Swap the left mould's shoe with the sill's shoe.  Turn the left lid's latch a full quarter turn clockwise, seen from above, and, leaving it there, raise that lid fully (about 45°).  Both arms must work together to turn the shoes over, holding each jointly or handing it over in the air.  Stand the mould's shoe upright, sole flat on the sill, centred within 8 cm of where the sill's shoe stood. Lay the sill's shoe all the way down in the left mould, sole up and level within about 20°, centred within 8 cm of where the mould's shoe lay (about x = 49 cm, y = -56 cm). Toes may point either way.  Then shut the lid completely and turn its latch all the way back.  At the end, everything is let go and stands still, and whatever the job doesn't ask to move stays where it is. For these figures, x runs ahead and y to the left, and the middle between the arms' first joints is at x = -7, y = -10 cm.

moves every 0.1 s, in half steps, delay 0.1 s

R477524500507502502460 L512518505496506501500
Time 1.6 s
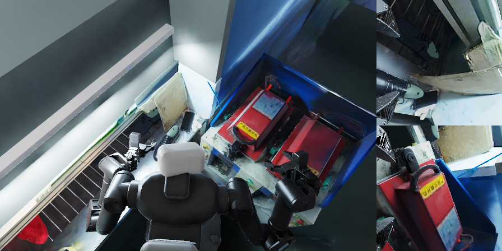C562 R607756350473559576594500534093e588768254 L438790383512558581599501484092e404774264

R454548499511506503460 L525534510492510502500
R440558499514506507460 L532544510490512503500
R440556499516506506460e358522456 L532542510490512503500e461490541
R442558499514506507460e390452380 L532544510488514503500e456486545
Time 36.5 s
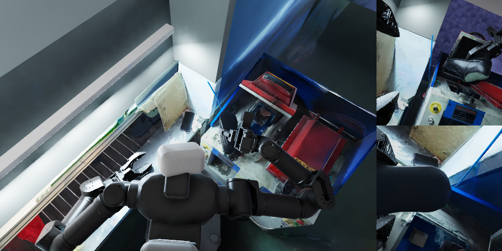C562 R554760380486581557597522494086e626717288 L452775349577497564522595477092e380733242

R401498470481460540490 L540462527544520509500e489554554
R403506476478464543490 L542462526544520509500e490550558
R401512478474468544490 L542460526543522507500
R404516482472470544490 L525476516526514504500
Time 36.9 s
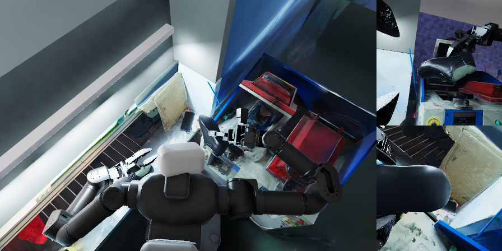C562 R532758376447575539584551517086e625702293 L461767354586485549515599505092e378743252

R402518480472468544490 L508490506509504502500
R398516481471468547490
R394514482471470549490
R394512482471470549490
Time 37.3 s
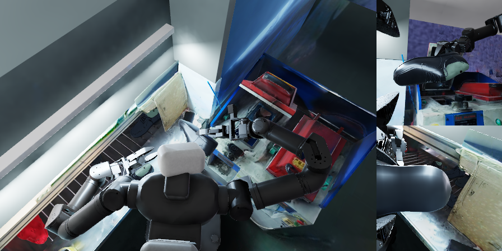C562 R512759373419557512558578523086e615685313 L463765355588483545514598511092e377745257

R394510480469468549490
R394508480469468549490
R392506483470468551490
R433504489481482530490
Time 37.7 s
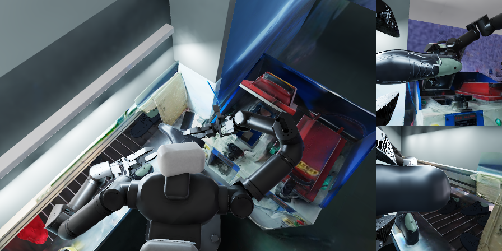C562 R491761371405526484523596517086e600690336 L463765355588483545514598511092e377745257

R473502493490496511490
R497492497495502505490
R495488497495502505490
R495488495495500505490
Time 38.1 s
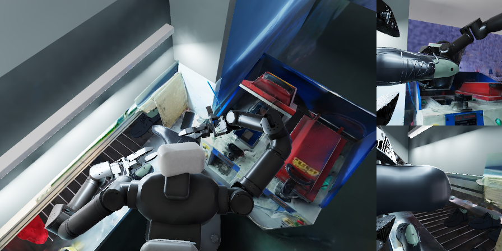C562 R486763370404519478516598514086e594696344 L463765355588483545514598511092e377745257

R494488493493500506490
R494488493493500506490
R492488494495500505490
R493486496495500505490
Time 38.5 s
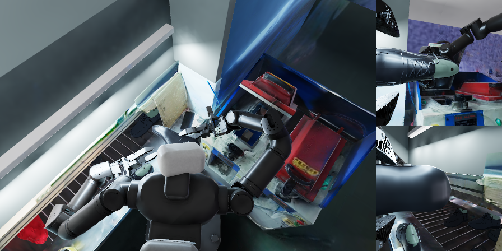C562 R486763370404519478516598514086e594696344 L463765355588483545514598511092e377746257

R493486496495500505490
R494488493495500503490
R494488493495500505490
R494486493495500505490
R494486493495500505490 L524502514501500498500
R492486494493500506490 L549504529503500497500
R492486494493500506490 L562502531
R492486494495502505490 L559498530503502495500
R495486495495502505490 L557490529
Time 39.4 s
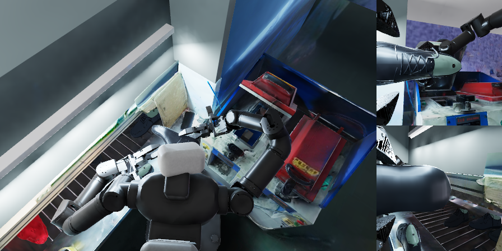C562 R486763370404519478516598514086e593696344 L472766360587481545514598513092e379752262

R494488493495500505490 L555490527
R495488495495500503490 L552486524
R495486495495500503490 L549484522
R495486495495500505490 L542484520
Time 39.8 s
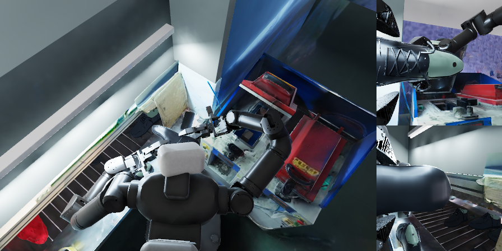C562 R486763370404519478516598514086e594696344 L482765366587480545515598514092e382759268

R495488495495500505490 L538486517
R495488495495500505490 L523490508501500498460
R492488494493502506490 L509494502501500498460
R492488494493502506490 L502498499500500500460e493494504
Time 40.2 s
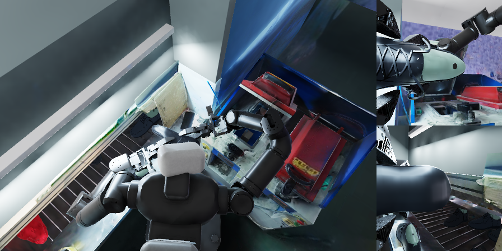C562 R486763370404519478516598514086e594696344 L488763369587480545516598514088e386764271

R492488494493500506490 L502498499500500500460e491494504
R494488491495500505490 L501498498500502500460
R494488491495500505490 L501498498500502500460
R494488491495500503490
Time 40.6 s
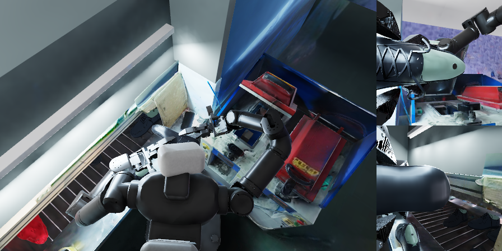C562 R486763371404519478516598514086e594696344 L488763369587480545515598514084e385763272

R494488491493500504490
R494488491493500504490
R494488491495500505490
R494488491495500505490
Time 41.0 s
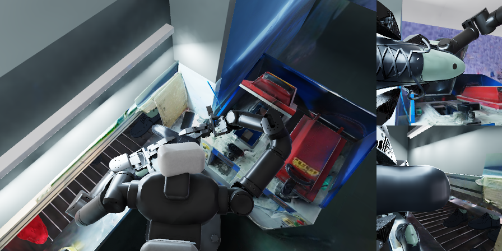C562 R486763371404519478516598514086e594696344 L488762369587480545516598514084e384763272

R494488491495500503490
R494490491495500503490
R494490491495500505490
R494490491495500505490
R494490491493500504490
R494490491495500503490
R492490494495500505490
R492488494495500505490
R500508494496500501490 L500488500503500497490
R509526494499500496490 L502474501505500495490
R506522492499500496514 L502474501505500495490
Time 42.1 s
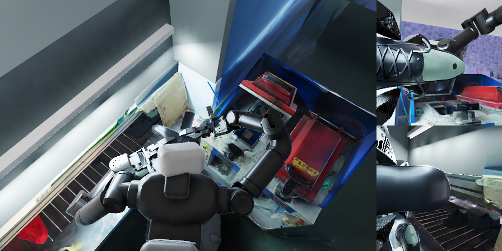C562 R487763370404519478516598515086e594696343 L488763369587480544515598514084e384763272

R504518493497500497507 L500476500503500495490
R504518491495500495506 L500474500503500495490
R504514491495500497500 L500474500505500495490
R504512493 L498474501505500495490
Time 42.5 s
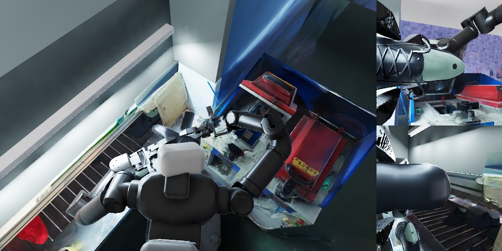C562 R487764370404520478517597516092e594696343 L489763369588480544515598514084e385763272

R504512493 L498474501504500493490
R504510493 L499474502504500493490
R502510493 L499474502504500493490
R502512493 L498474501503498495490
R504512493 L498476501503498495490
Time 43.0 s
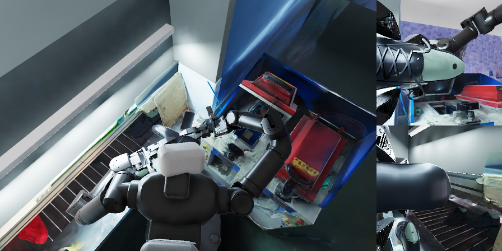C562 R487764370404520478517597516093e594696343 L489763369588480544515598515084e385763272

R529506499 L498476501505500495490
R551502505 L499474502504500493490
R572498514 L497476503502500493490
R578496515 L497478503503498495490
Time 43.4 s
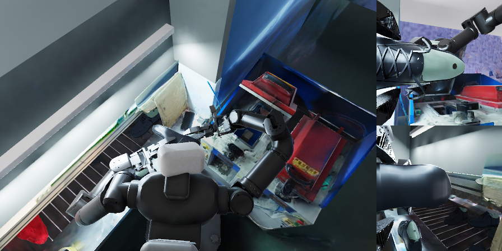C562 R493763371405520478517597516093e596695342 L489762368588480544515598515084e384762272

R567492511 L468496511477494490490
R556494510 L437512519450490484490
R532500502 L422526525441488487490
R512504497 L421530523441488487490
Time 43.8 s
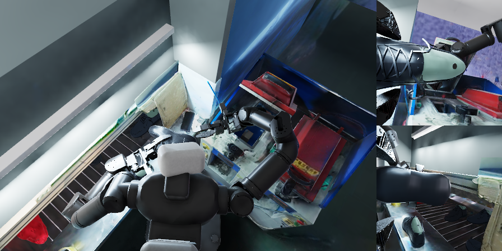C562 R506761375405521478518597516093e599694339 L481765371584485552522597491084e381758269

R500504492494500502500 L427528521441488487490
R500504492494500502500 L433528520441488488490e465440484
R500506492 L442536523444484490490
R499506490494500500500 L453544525446480489490
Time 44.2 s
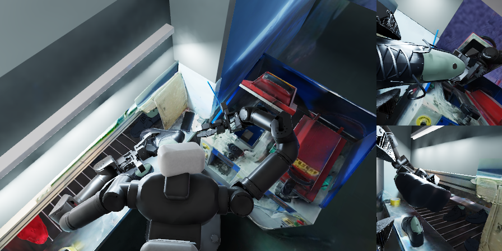C562 R506761375405521479517597516093e600694338 L466774375578505562533581452084e375748265

R499506490494500500500 L468556529446476489490
R500504494 L480560534448474491490
R500504494 L495568536449472493490
R500504494 L505572542449470495490
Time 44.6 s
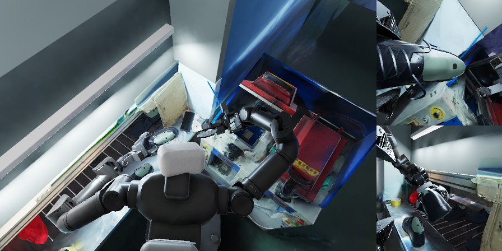C562 R506761375405520478518597515093e600695339 L458791382566530569549554431084e375747265

R500504494 L512574545451468496490
R500504494 L515572548453468496490
R498504494 L515570550453468494490
R499502496 L510572555453468494490
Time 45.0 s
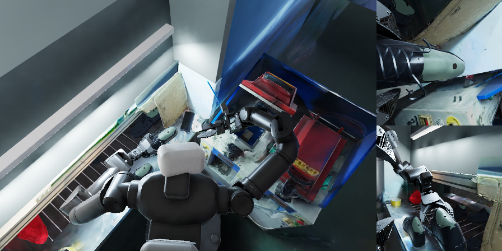C562 R507761374405520478518597514093e600695339 L457812388549557565567523429084e381760275

L505566552462472496490
L506562548470476495490
L509554533482486496490
L506550521491494498490e519510526
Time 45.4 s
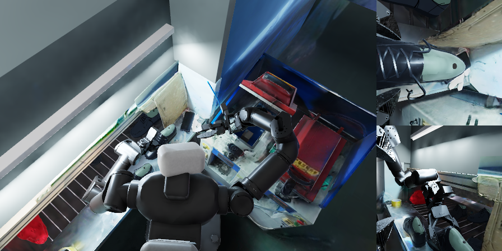C562 R506762374405520478518598514093e600695339 L458829395539574555579503439084e395773290

L504542514
L501534512
L501524510
L502518508
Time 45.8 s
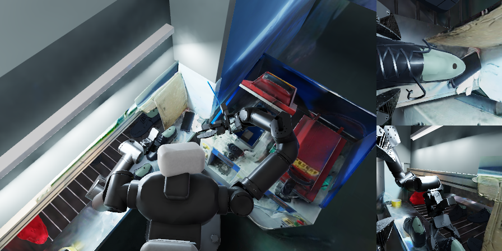C562 R506762374405520478518598513093e600695339 L458839397538576553580501440084e397774292

L504514509
L504514507
L501510502
L499506496500500500490
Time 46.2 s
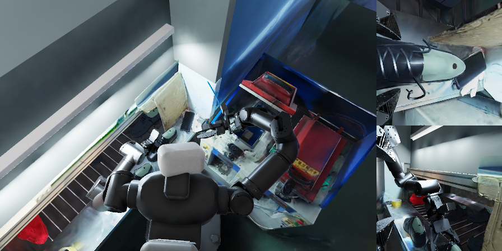C562 R506762374405520478518598513093e600695339 L458843397538576553580501440084e398774292

L498508492498500501490
L496510493498498501490
L498504499
L499496504
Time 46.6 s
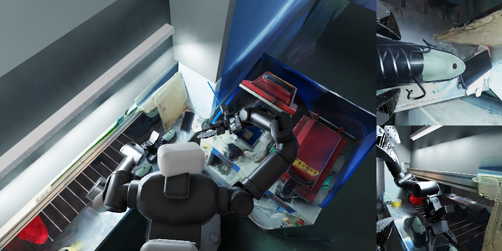C562 R506762374405520478518598513093e600695339 L458846394538577551581500441084e398775291

L500490508
L500490508
L500492508
L500492508
L500490508
L500490508
L500492508
L500492508
L500490508
L500490508
L500492508
L500492508502500499514
L500490508502500499510
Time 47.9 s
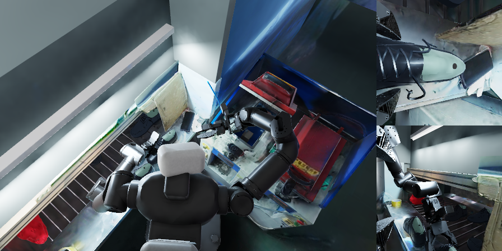C562 R506762374405520478518598513093e600695339 L458847394538577551581500441084e398775291

L500490508502500499508
L498498501500500500504
L496502499
hold
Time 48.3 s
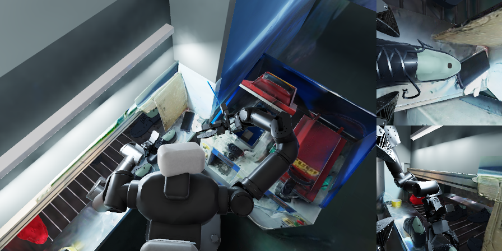C562 R506762374405520478518598513093e600695339 L458845395538576552580500441092e398775291

L496502499
L496502499
L496502499
L498502499
L494480493
L491454488
L489436488
L487434489
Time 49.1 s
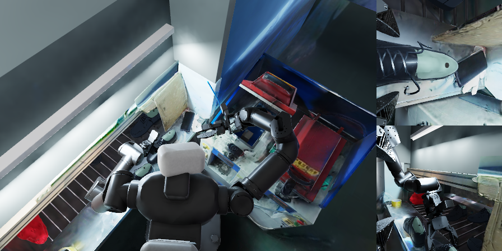C562 R506762374405520478518598513093e600695339 L457841394538577552580500441092e397774290

L486428485
L484422486
L481418482
L478416479
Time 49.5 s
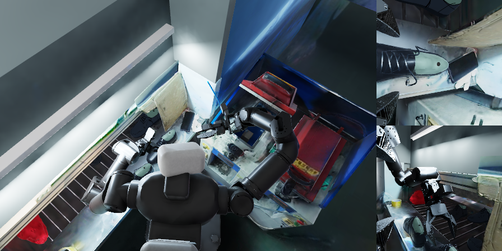C562 R506762374405520478518598513093e600695339 L454825389538577551580500440092e393772288

L470434462
L462452450e460468450
L452484426e443444418
L438498419501500502500
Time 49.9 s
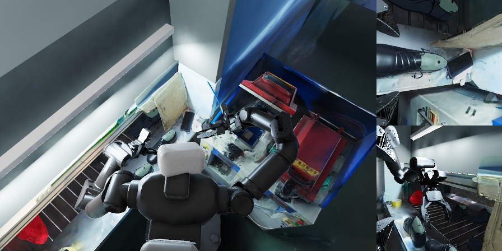C562 R506762374405520478518598513093e600695339 L449813381539576552580500440092e388767280

L437510403
L435512403499502502500
L437514401
L434516399
